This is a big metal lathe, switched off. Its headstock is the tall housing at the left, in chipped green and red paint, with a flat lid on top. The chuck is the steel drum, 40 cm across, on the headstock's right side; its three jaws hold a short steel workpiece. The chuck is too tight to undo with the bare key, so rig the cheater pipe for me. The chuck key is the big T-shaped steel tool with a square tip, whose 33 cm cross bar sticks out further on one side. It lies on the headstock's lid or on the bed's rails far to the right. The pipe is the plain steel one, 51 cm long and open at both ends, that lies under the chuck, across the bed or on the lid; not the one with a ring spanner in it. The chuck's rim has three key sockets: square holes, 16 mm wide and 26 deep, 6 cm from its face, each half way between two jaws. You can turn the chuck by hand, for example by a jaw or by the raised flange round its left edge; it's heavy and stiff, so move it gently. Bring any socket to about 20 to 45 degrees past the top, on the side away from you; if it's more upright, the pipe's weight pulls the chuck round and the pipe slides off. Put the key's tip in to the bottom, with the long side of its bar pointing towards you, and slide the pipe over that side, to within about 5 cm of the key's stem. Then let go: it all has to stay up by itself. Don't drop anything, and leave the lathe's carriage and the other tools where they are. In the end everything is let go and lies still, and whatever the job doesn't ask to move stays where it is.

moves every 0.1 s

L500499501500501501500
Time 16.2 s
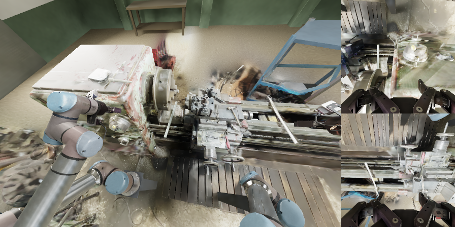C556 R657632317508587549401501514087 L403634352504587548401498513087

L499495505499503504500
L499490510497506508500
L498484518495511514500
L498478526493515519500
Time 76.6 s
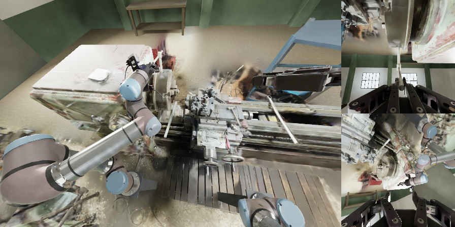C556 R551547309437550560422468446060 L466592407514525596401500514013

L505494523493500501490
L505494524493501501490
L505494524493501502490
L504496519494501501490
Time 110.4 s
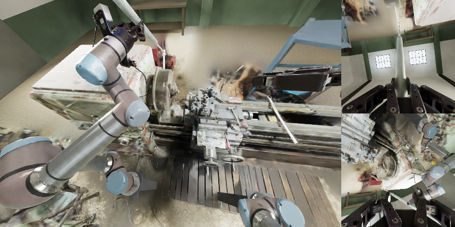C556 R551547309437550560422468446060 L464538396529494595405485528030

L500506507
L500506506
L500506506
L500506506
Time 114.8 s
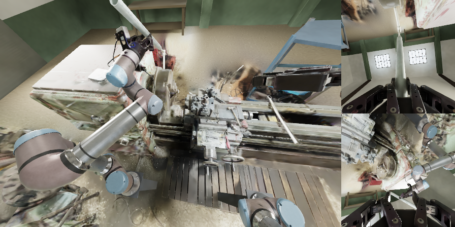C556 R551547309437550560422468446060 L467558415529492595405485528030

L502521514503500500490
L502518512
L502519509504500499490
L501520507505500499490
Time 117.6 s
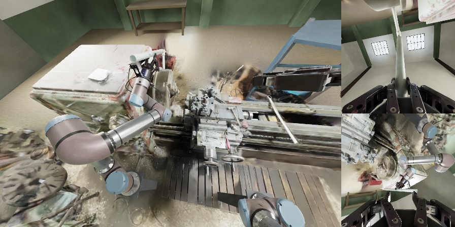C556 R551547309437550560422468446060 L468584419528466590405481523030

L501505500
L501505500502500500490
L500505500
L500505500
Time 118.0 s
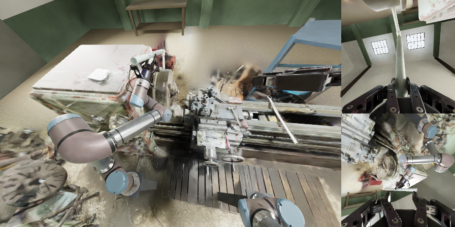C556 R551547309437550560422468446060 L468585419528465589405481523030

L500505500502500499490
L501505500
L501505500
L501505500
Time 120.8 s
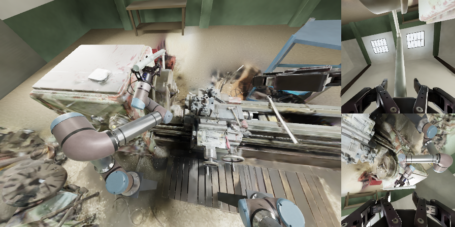C556 R551547309437550560422468446060 L468588418528462588404481522069

L497510482
L497510482
L497510483
L497509484
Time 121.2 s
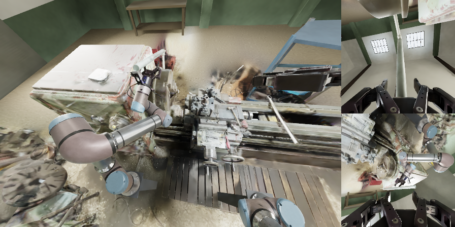C556 R551547309437550560422468446060 L467591414528462588404481522069

L498508485
L498507486
L498507487
L498506488
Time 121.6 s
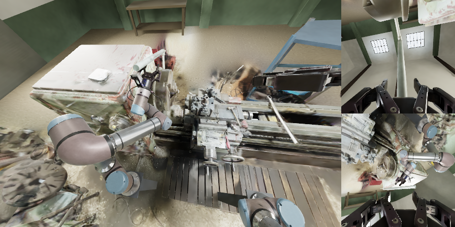C556 R551547309437550560422468446060 L467593411528462588404481522069

L498505489
L498504490
L498504491
L499503493
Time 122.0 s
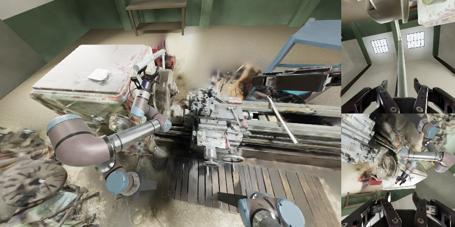C556 R551547309437550560422468446060 L466594409528462588404481522069

L499502493
L499502494
L499502494
L499502494
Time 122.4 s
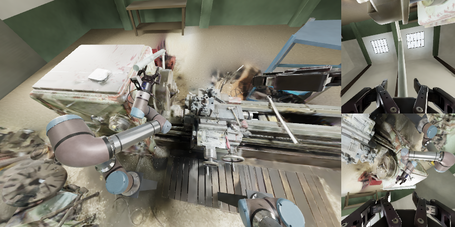C556 R551547309437550560422468446060 L466595408528462588404481522069

L499502494
L499502494
L499501495
L499501495
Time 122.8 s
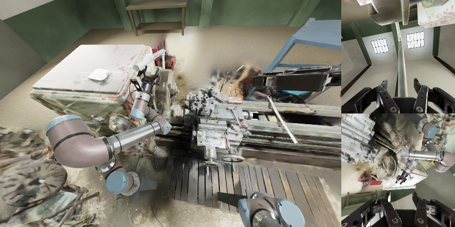C556 R551547309437550560422468446060 L466596407528462588404481522069

L499501495
L499501495
L499501495
L499501495
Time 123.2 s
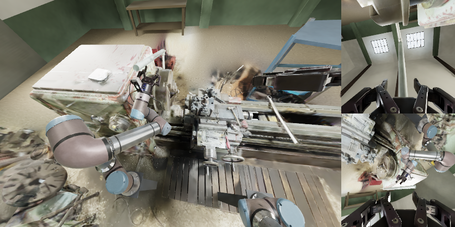C556 R551547309437550560422468446060 L466597406528462588404481522069

L499501495
L499501495
L499501495
L499501496
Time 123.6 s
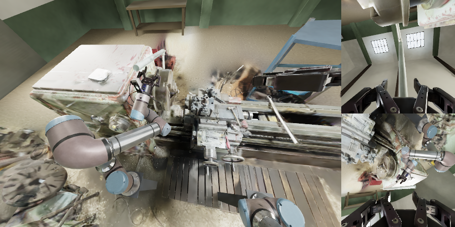C556 R551547309437550560422468446060 L466597405528462588404481522069

L499500497
L500500498
hold
hold
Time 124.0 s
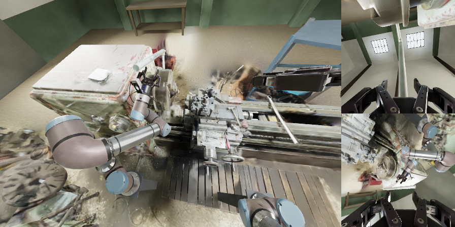C556 R551547309437550560422468446060 L466597405528462588404481522069

hold
hold
hold
hold
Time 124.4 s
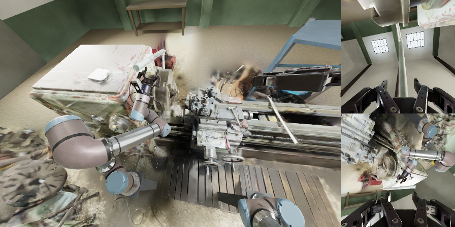C556 R551547309437550560422468446060 L466597404528462588404481522069

hold
hold
hold
hold
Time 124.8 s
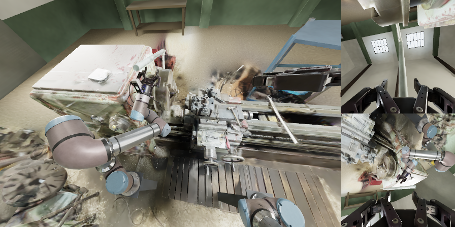C556 R551547309437550560422468446060 L466597404528462588404481522069

done
